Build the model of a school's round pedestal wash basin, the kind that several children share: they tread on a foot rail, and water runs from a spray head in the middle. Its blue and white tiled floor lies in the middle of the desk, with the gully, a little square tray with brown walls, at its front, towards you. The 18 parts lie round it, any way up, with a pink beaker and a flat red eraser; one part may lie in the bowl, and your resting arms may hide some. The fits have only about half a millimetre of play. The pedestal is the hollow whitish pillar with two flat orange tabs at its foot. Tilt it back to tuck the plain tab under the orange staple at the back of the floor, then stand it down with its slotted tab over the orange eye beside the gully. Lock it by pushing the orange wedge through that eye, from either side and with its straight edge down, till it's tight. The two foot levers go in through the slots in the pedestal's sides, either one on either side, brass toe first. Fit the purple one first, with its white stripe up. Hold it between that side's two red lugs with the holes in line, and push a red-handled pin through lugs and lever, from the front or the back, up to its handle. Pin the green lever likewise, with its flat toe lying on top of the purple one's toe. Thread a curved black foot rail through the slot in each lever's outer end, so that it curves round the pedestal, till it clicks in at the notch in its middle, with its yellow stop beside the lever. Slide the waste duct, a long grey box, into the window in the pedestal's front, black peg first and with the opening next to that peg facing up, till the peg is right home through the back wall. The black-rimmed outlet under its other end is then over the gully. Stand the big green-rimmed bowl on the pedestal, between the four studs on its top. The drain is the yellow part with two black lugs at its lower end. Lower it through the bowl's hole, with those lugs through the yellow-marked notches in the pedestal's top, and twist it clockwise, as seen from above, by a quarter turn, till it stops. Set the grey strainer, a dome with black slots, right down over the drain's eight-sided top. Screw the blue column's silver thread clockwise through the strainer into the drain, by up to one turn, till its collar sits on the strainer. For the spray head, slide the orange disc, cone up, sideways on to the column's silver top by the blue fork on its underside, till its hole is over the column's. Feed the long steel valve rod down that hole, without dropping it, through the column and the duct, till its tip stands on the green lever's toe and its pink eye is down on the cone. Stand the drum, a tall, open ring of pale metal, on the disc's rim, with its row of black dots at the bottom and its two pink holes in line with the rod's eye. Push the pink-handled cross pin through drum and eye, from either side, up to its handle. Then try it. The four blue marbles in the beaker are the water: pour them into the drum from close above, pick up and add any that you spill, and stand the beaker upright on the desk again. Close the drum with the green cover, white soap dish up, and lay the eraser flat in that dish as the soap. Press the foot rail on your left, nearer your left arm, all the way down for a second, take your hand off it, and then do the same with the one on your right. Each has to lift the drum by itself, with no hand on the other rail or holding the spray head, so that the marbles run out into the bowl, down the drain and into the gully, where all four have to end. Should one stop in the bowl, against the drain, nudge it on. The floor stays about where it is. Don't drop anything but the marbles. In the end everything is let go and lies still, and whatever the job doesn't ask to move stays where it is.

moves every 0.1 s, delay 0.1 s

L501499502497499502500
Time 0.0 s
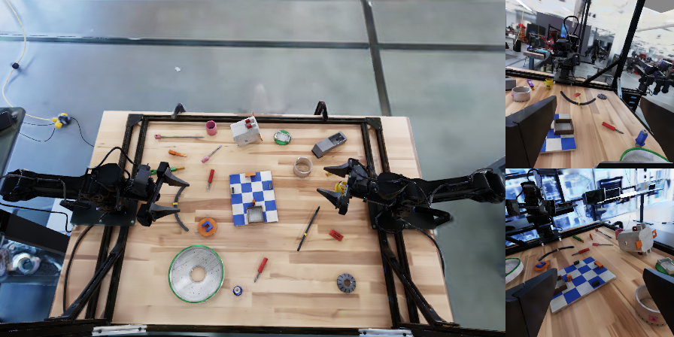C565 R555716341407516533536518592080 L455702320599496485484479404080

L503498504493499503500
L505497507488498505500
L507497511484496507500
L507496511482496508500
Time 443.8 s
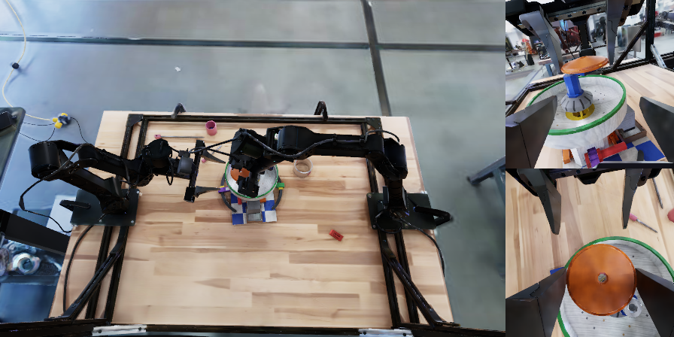C565 R493708342450586508517500599062 L480712341599506487486520403079

R502503502
R502503502
R502501502
hold
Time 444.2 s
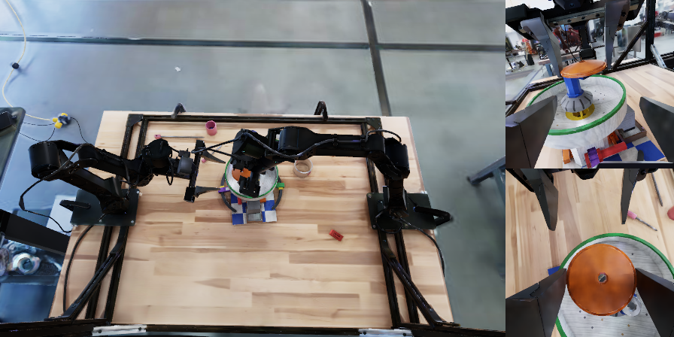C565 R494709343450586509517500599062 L480712341599506487486520403079

hold
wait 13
R501502501
R502502501
R503502504
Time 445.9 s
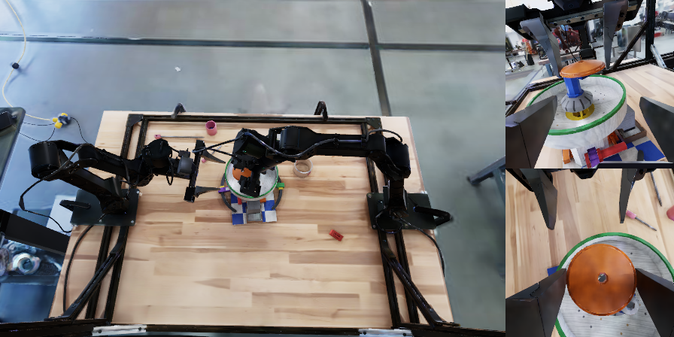C565 R495709343450586509517500599062 L480712341599506487486520403079

R503502503
R503503504
R504503503
R504502502
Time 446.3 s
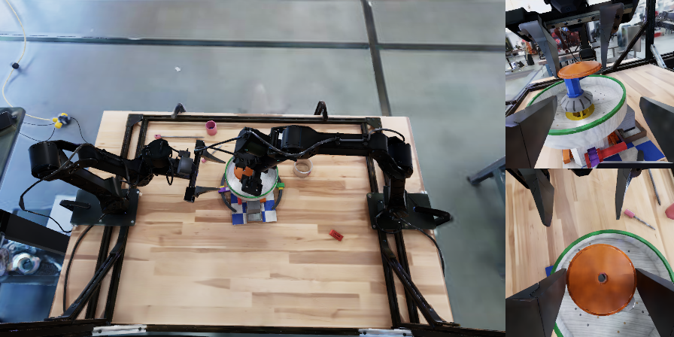C565 R496710344449586509517500599062 L480712341599506487486520403079

R504503503
R504502504
R504502504
R503502503
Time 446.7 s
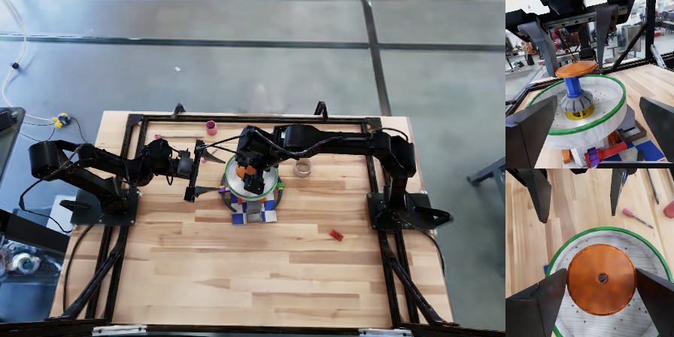C565 R497710345449586509517500599062 L480712341599506487486520403079

R503502503
R503502503
R504502503
R503502502
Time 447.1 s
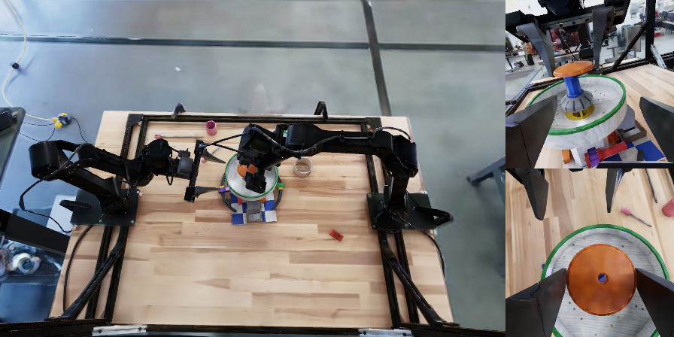C565 R498710346449586509517500599062 L480712341599506487486520403079

R504502503
R504502503
R505502504
R503502503
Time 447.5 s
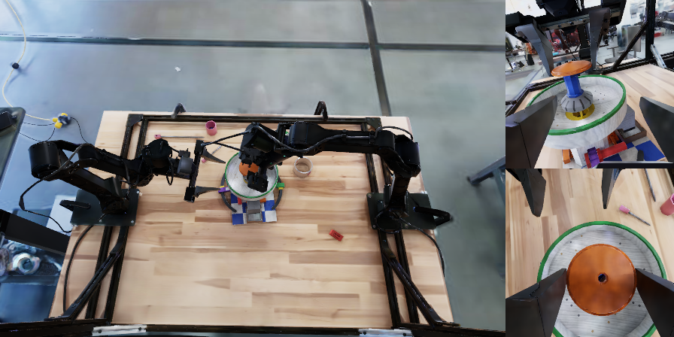C565 R500710347449586509517500599062 L480712341599506487486520403079

R503502503
R504502503
R504501503
R503502503
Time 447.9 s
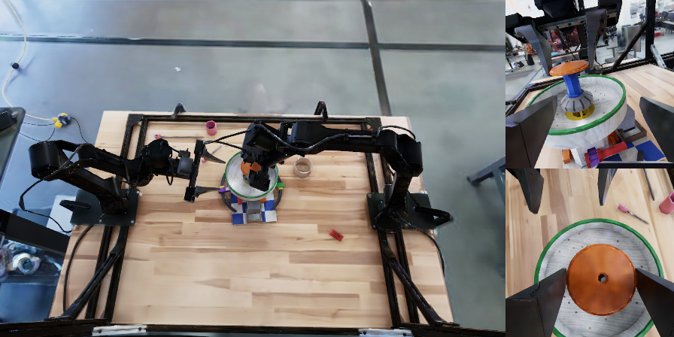C565 R501710348449586508516500599062 L480712341599506487486520403079

R502502501
R502502501
hold
R501503501
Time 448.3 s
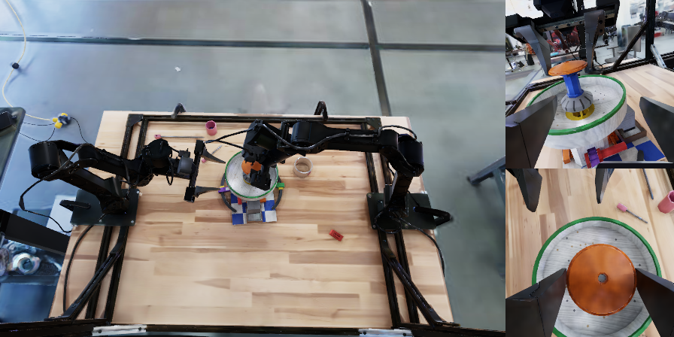C565 R501710348449586508516500599062 L480712341599506487486520403079

hold
R500502500
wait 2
R500500500501500500514 L498503504500500503500
R501501500501500500509 L496506508500500506500
R500501499500500500507 L494507510500500507500
L492507510501500507500
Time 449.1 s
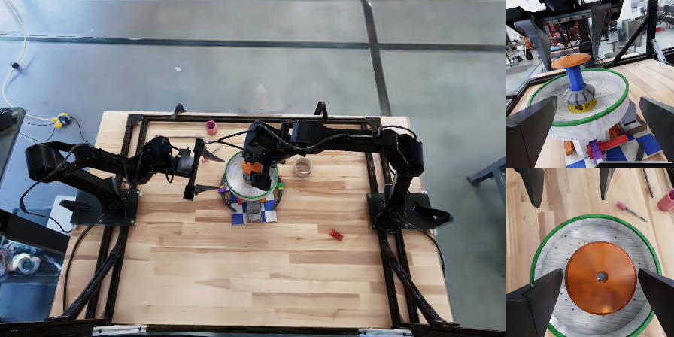C565 R502711348450586509517499599071 L479714343598513487485519403079

R499497500 L492507510501499508500
L492507510500499508500
R501498500 L492507510500499508500
R502496500 L491505511500499507500
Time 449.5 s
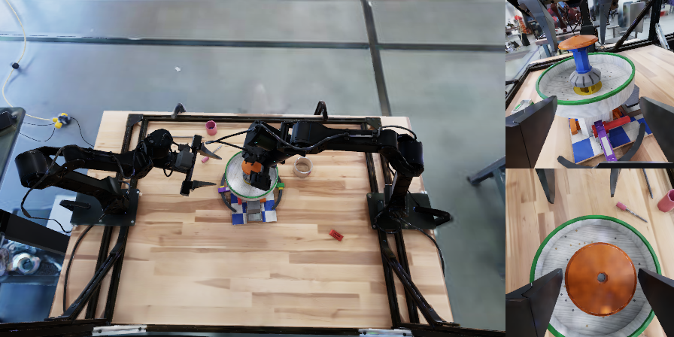C565 R501710348450586509517499599071 L475717348597523488484518403079

R503494500 L491505510500499507500
R503494499 L491505510499499507500
R502496499 L494504507500499505500
R505494499 L493503507500499505500
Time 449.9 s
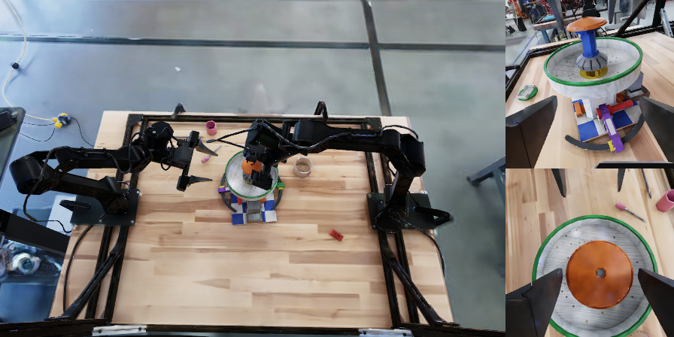C565 R503709348450586509517499599071 L472719352594532490484516403079

R507492499 L491503508499498506500
R509491498 L490505510499498507500
R509492498 L490505510500498507500
R508493499 L491504509500499506500
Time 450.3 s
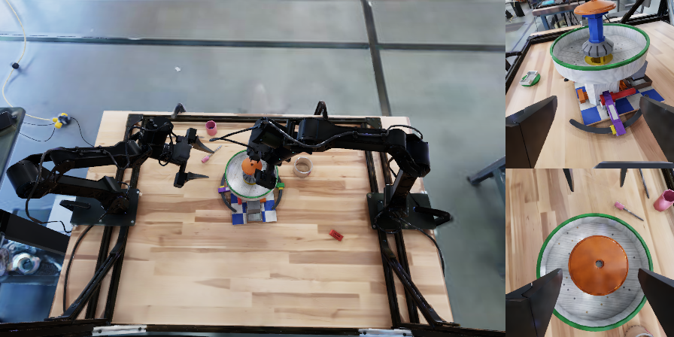C565 R506705348450586509517499599071 L468721355591541492485514402079

R509496499 L491503509499499506500
R511498499500499501500 L491503510499498507500
R512501498 L490505510499497508500
R512500498500499501500 L490505510500497507500
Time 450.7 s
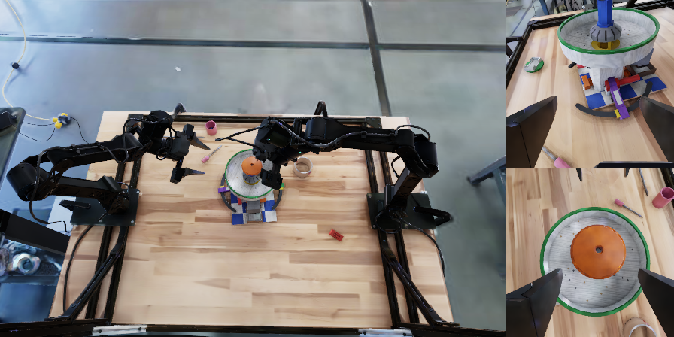C565 R510704347449586509516500599071 L465723359587549494486512402079

R511501498 L490504510500498507500
R513502498500499501500 L490504510499498507500
R514502497 L490504511499498507500
R515501498500498501500 L490505511500498507500
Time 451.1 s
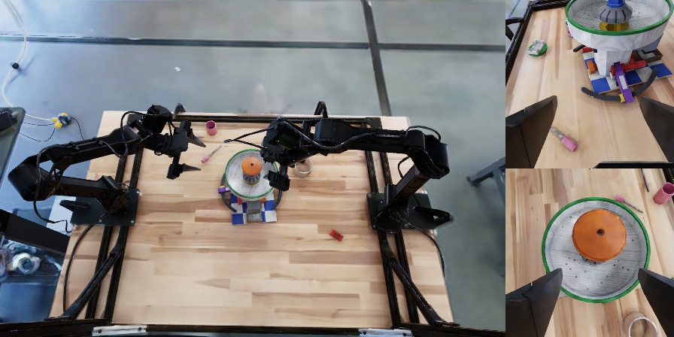C565 R515705345448585508515500599071 L461725363582558496488510401079

R514501497 L490505511500498508500
R514501497500498501500 L490505510500498508500
R509501498 L494503507500499505500
R509501498 L495503506499499504500
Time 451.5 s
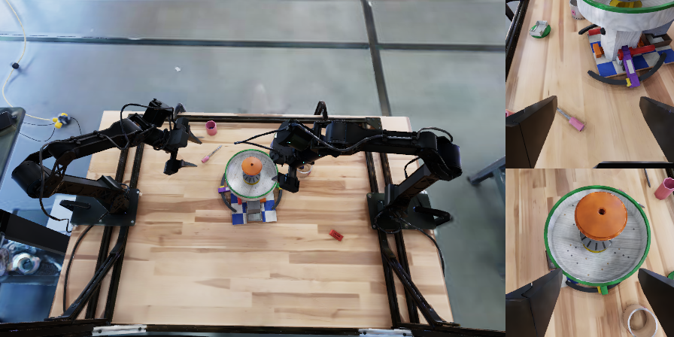C565 R520705344447585507512500599071 L457727367576565498489509401079

R512501498 L493504508499498505500
R515502497500499501500 L491504509500498506500
R515502497 L492505509500499507500
R515501497500498501500 L492505509500499507500
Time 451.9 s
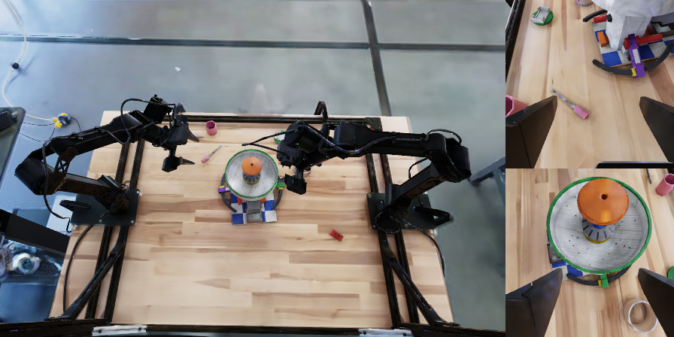C565 R525706343446584506511500599071 L455728370570571499490508401079

R513502497 L493504509500499506500
R513502498 L492505508499499506500
R514501498500499501500 L492505509500499506500
R515502498 L492505509500499506500
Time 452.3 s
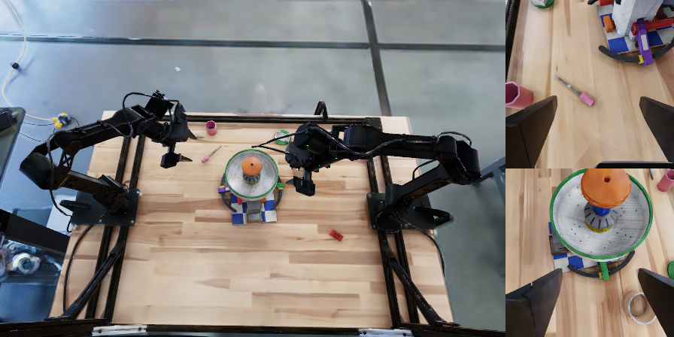C565 R530706342446584505510500599071 L451730374564577499491507401079

R515502497500498501500 L492505509500499506500
R515502497 L492505509499499507500
R513501497 L493504509500499506500
R513502497499499501500 L492505509500499507460
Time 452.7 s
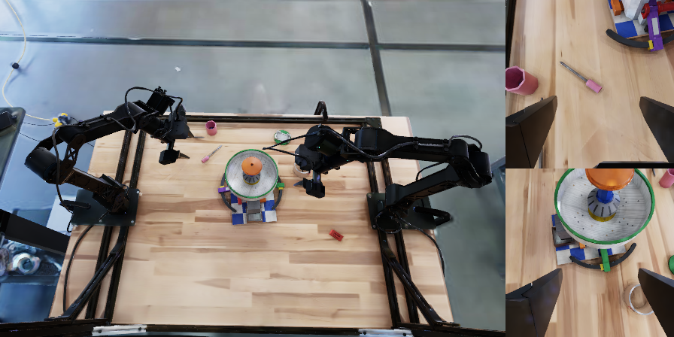C565 R536707341445583504508500600071 L448733377557582500492506401079

R514501498 L491506510499499507460
R515502498500499501500 L491506510499499507460
R515502497500498501500 L491506510500499507477
R515502498 L490506510500499508489
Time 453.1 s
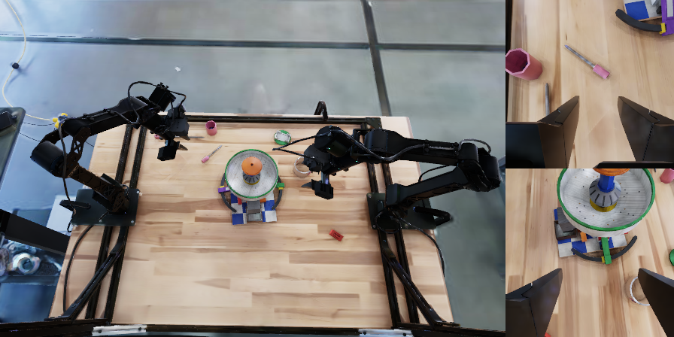C565 R541708340443582503506501600071 L445735381548588500492505400028

R511501498 L493504507500499505500
R509501498 L494504507499499505500
R510501499500499501500 L493506508499500506500
R512502498 L491506511500500508500
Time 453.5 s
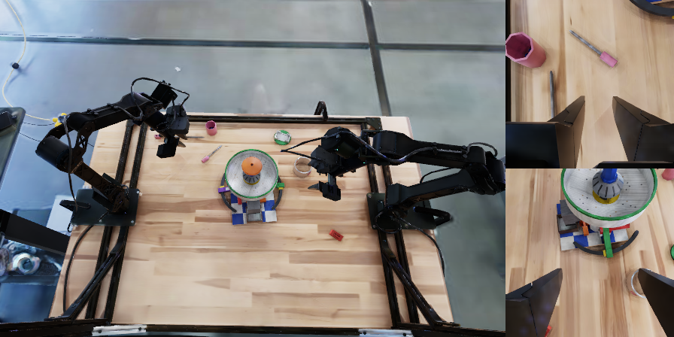C565 R546708339443582502505501600071 L442737384541591500493503400026

R512501498 L490506511500499508500
R511501498500499500500 L490506510499499508500
R507501499 L494503506499499504500
R507501499 L495503507500499504500
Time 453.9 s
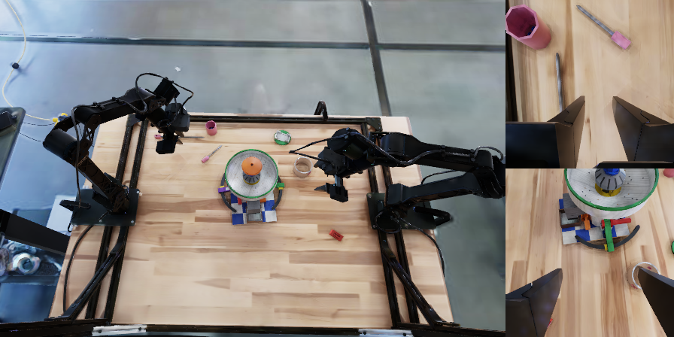C565 R550708338442582501504502600071 L439740388531595500493502400026

R509501499500499501500 L492505509500499506500
R510502498 L490506510499499507500
R510502498 L490506510499499507500
R506500498 L494504507500500505500
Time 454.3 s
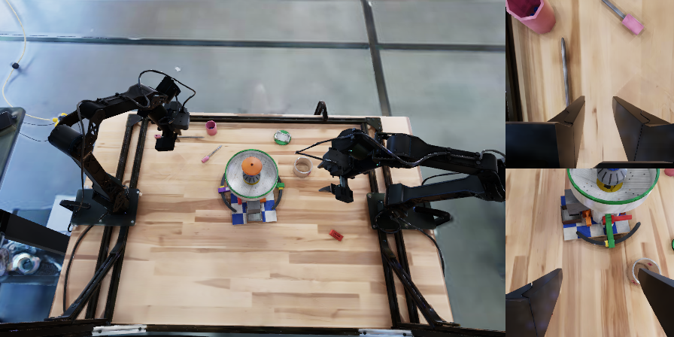C565 R553709337441581501503501600071 L435742392523597500495501400026

R506501499500499500500 L494503507500499505500
R507501499 L494503506500499505500
R507501499 L493503507500499505500
R507501499 L494503507500499505500
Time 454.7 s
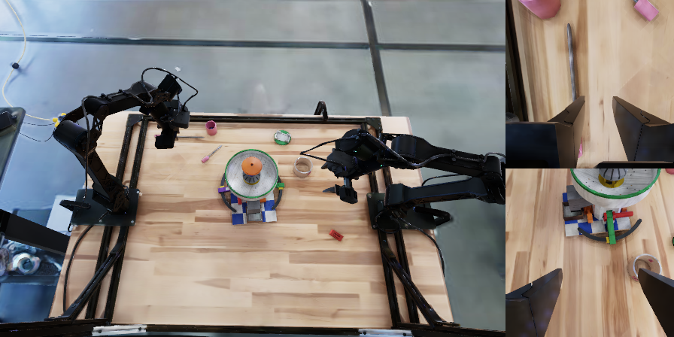C565 R556709337441581500502501600071 L433743394516599500495501400026

R505501499 L495503505500499504500
R505501499500499501500 L495502505500499503500
R504501499 L496502505500499503500
R504500499 L496502505500499504500
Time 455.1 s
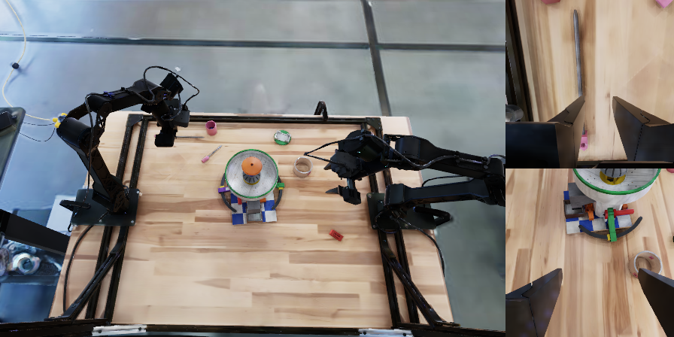C565 R558709336441580500501502600071 L431744396512599500496501400026

R504500499 L496501504500499503500
R504500499 L497501504500499503500
R503500500 L497501503
R503501500 L497501503500499501500
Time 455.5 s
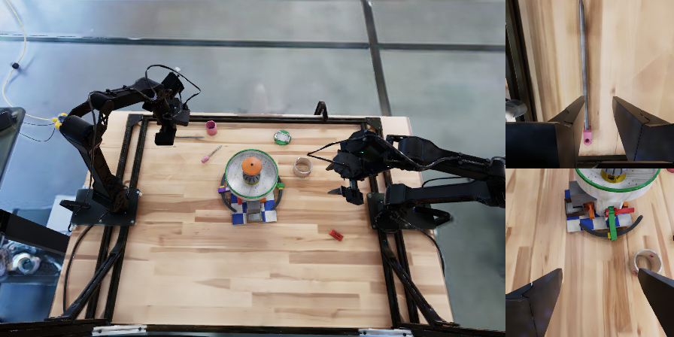C565 R559709336440580499501501600071 L430745398507600501497501400026

R503501499 L497501503500499502500
R503500499 L497501503500499503500
R503500499 L496501504
R504500499 L497501504500499502500
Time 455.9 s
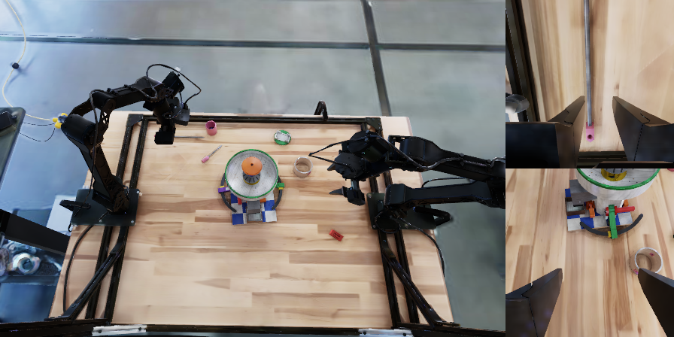C565 R560709336440580499501502600071 L428745399504600501498501400026

R503501500 L499500502
L498500503500499502500
L497501503500499502500
L496501504501498503500
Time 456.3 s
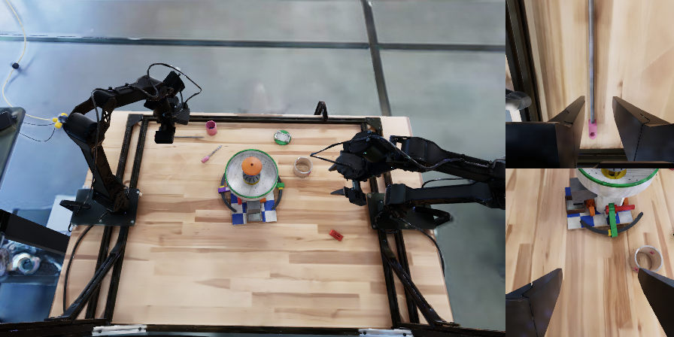C565 R561709336440580500501502600071 L428746400502600501499501400026

L497500503
L499499502
hold
hold
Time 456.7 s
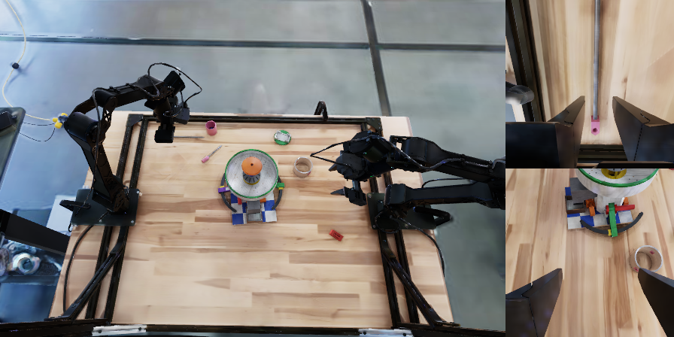C565 R561710336440580500501502600071 L427746401500600502500502400026

hold
L500503501
L500506501
L500510500
L500513500499499501500
L499513500
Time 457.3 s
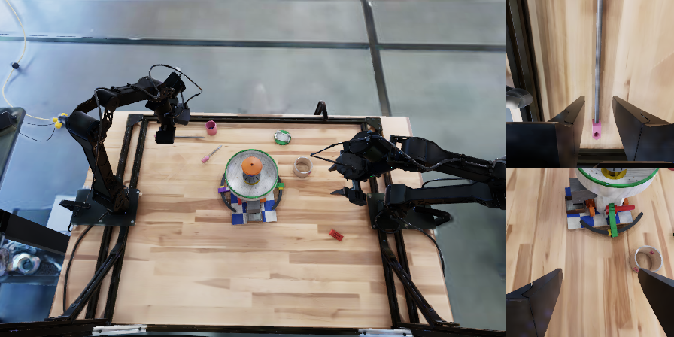C565 R561709336440580500501502600071 L427749401500600502500502400026

L499511501
L500510500
L500510500
L500507499
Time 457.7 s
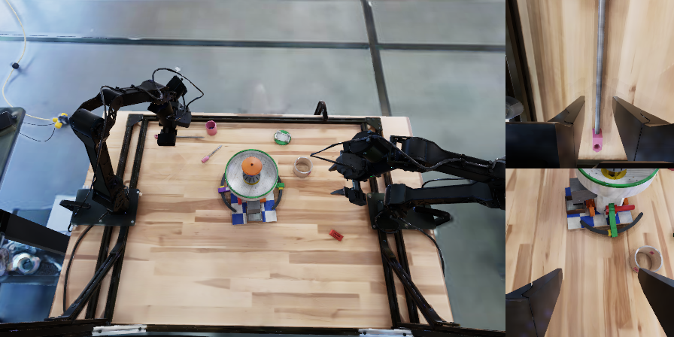C565 R561709336440580500501502600071 L427753401499600501501501400026

L500505500
L499506500
L500505499
L500504499
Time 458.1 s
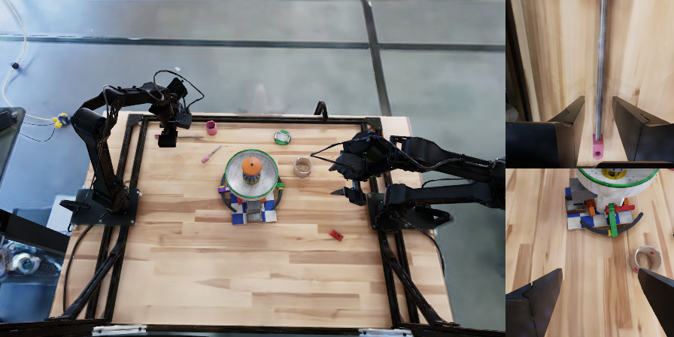C565 R561709336440580500501502600071 L427755401499600501501501400026

L500504500
L499504500
L500504500
L500504499
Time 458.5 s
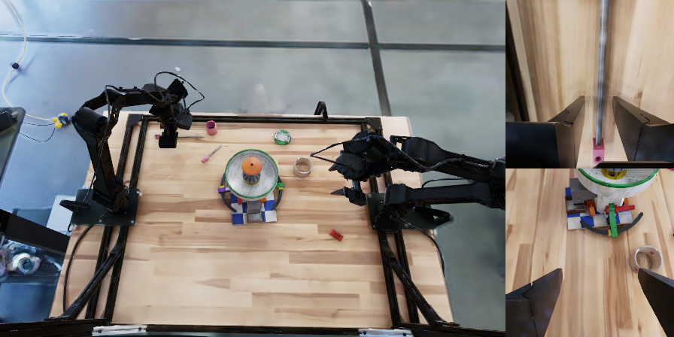C565 R561709336440580500501502600071 L427757401499600501501501400026

L499504499500499501475
L499502500500499500475
L500501500500500500487
hold
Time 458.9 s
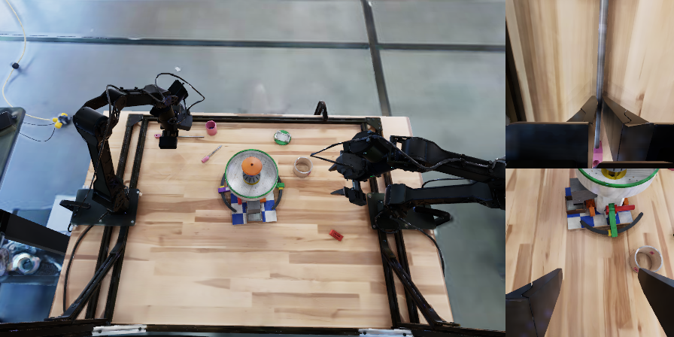C565 R561709336440580500501502600071 L427757401499600501502501400006

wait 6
R496497500502500502500 L500494500
R491494500503501504500 L500489499
R488492501504502505500 L501485501501499499496
R488493502504503505500 L502484499501498499496
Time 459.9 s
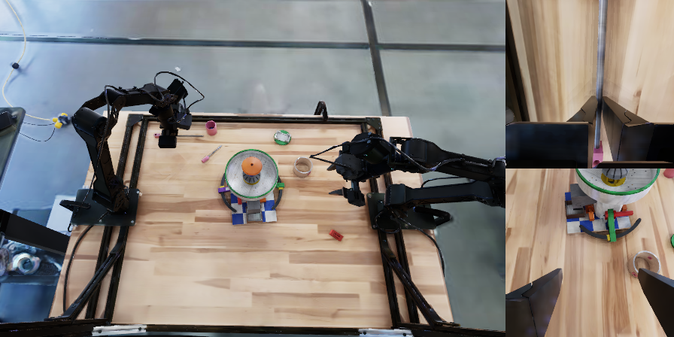C565 R558708336437578503502498600071 L426755401499600501502501400006

R489493502504503505500 L503484500501497499496
R489494502504503504500 L503484499500497499496
R490495501503502503500 L502487500
R490494501503502504500 L504489499501496497496
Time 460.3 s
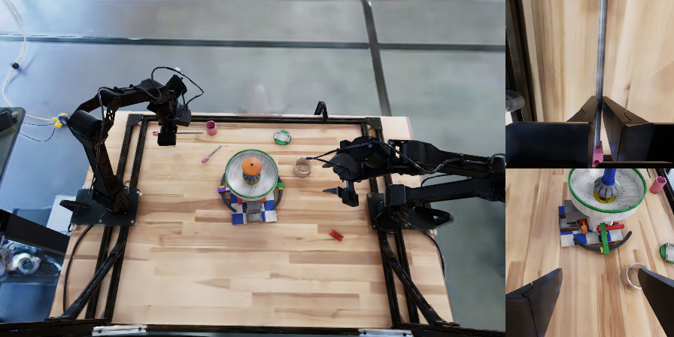C565 R554705337433574509506493600071 L427749401500600501505501400006

R488492501503503505500 L505491497501494496496
R487492501504503506500 L507492496500493496496
R487492502504503506500 L506493496500493497496
R487492502503503505500 L507492496500493497496
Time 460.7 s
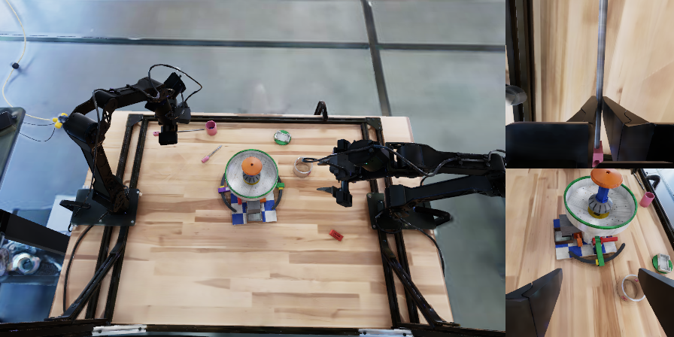C565 R549702337428568515510488599071 L429746399504600502513501401006

R492495501502502503500 L504494498500496497496
R492495501502502504500 L504495498500496497495
R489494501503502505500 L505494498500495497495
R487492501504502506500 L507492497500493497495
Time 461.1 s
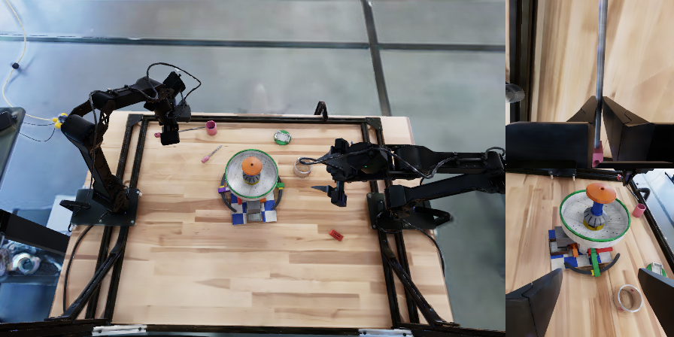C565 R545699338425563520513485598071 L431744398508600502520500402006

R487492501504503505500 L507492496500493496495
R487493501503503505500 L507492497500493496495
R491494501502502504500 L505495497500495497495
R491494501503502504500 L505494498500495497495
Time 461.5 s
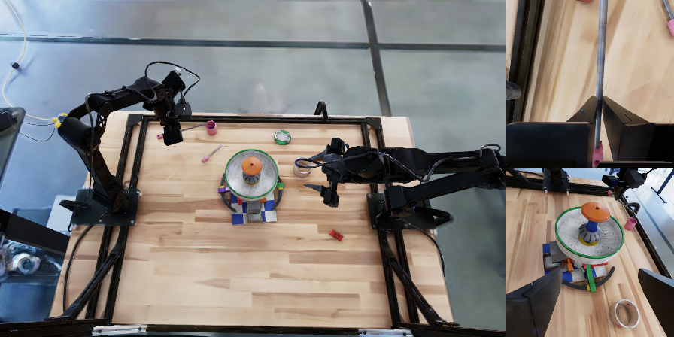C565 R540696338421556525517482597071 L434741397512599502529499404006

R489494501504503505500 L506493497499494496495
R487492501504503506500 L506493497499494496495
R487492501503503505500 L506492497499493496495
R487492501503503505500 L507492496499493496495
